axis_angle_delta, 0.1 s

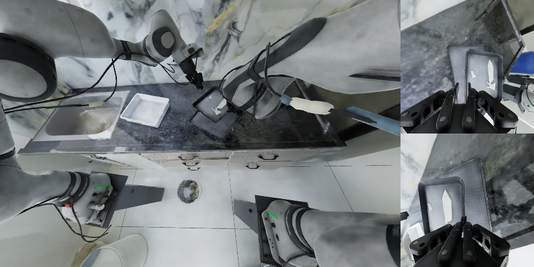R 493 -205 128, 25 34 -91, -54 -72 -42, 4. L 620 -19 178, -11 -44 -89, -54 -73 42, 28. Camera 61 -130 659, 45 12 -89, 13 -99 -7

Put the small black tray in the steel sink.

right position: 0.0 0.0 0.0; rotation: 0.16 -0.21 0.96 0.1; gripper: 0.0
left position: -0.3 -0.3 -0.5; rotation: 0.12 -0.87 -0.48 0.1; gripper: 2.8
